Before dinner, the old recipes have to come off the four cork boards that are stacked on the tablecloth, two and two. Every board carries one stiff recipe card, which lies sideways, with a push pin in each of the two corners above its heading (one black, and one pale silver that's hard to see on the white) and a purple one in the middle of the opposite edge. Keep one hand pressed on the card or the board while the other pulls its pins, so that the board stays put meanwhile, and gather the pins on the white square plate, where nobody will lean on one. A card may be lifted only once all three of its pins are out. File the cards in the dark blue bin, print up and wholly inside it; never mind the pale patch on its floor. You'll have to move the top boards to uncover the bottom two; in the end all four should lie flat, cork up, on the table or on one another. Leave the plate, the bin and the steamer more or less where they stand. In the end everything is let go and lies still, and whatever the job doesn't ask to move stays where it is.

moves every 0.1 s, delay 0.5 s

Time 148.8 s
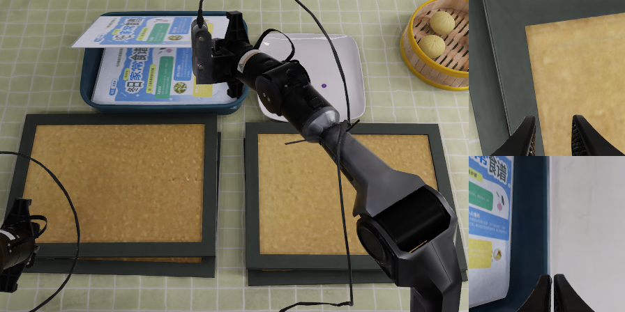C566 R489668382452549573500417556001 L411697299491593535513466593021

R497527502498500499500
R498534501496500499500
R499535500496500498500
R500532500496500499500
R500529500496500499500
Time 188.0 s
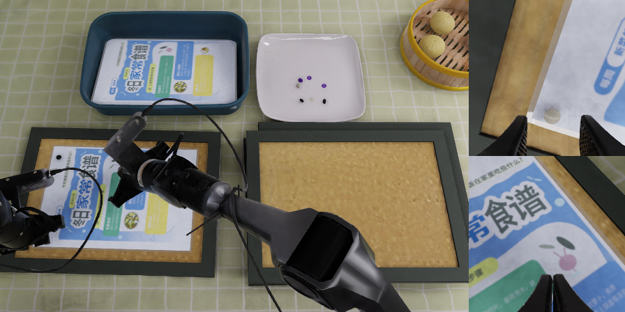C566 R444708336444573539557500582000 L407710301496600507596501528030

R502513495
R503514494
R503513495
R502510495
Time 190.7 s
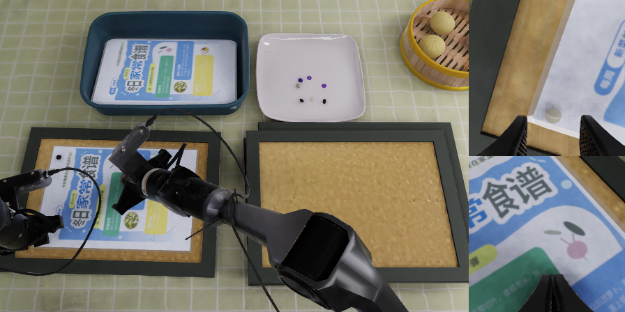C566 R444713335442572539557501582000 L407710301496600509596501529030

R502505499 L501508500
R502505499 L501507500
R501504499 L501507500499500500469
R501504499 L501507500499501500469
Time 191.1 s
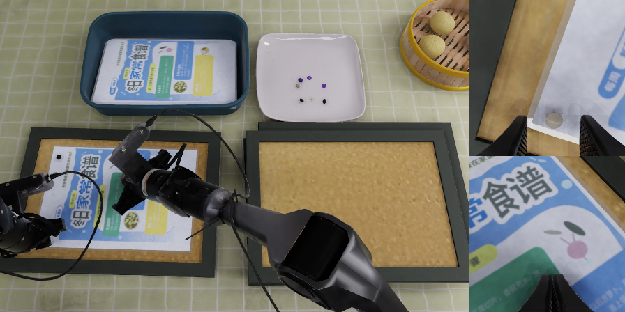C566 R444713335442572539557501582000 L407713300496599510596501529030

R501503499 L501507498498501500483
R501503499 L501507497497501500492
R501503499 L501506497497501500492
R501503499 L501506497497501500492
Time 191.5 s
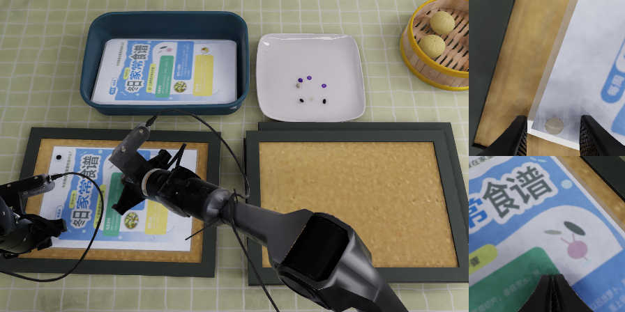C566 R444713335442572539557501582000 L407713301496599511596500530018

R501503499 L502506497
R501503499 L502506497
R501503499 L502506497
R501504499 L502506497
R501503499 L502507497
R501503499 L502506497
R501504499 L502506497
R501503499 L502506497
R501503499 L501500499499501500492
R501503499 L501494500
R501503499 L501488500
R501503499 L500482500
R501503499 L500480501
R501503499 L500482500
R501503499 L500484514502504501492
R501503499 L501485528504507502492
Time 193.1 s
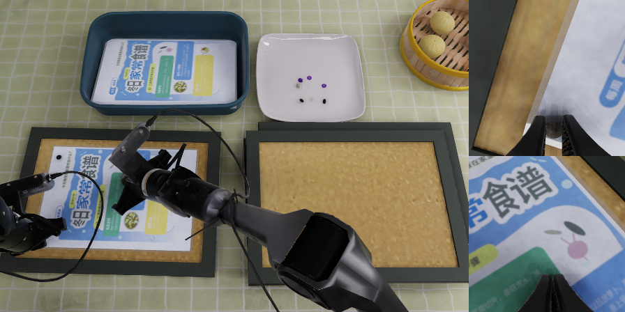C566 R444713335442572539557501582000 L407713301496599511595501530009

R501498500 L503485540506510503492
R500493500 L505487545506512503492
R500488500 L506488546506512503492
R500488500 L504492533504509503492
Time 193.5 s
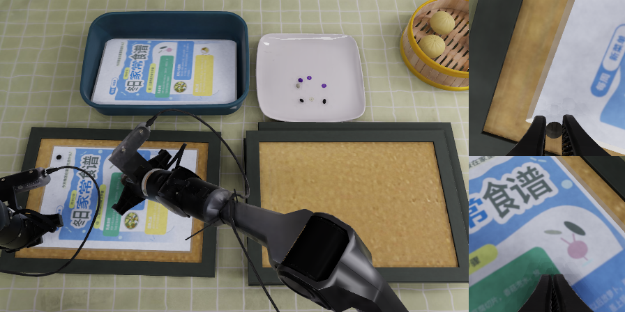C566 R444713335442572539557501582000 L407707302496599511596500529009

R501483502 L506492533504509503492
R501477505500501502500 L509491536505510503492
R502472507501501503500 L511489543506511503492
R500472509502501504500 L508491534505509503492
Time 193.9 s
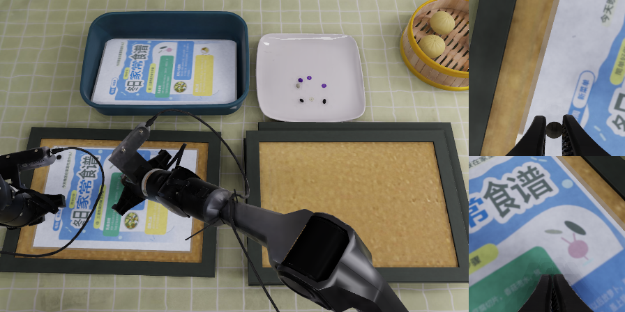C566 R444713334443572539557501582000 L409703314496598518598501519009

R510469515502502504500 L510491534505509503492
R519464520503503505500 L513491536506510503492
R527459523503504506500 L516489542507512503492
R519459525504504507500 L512492533506509503492
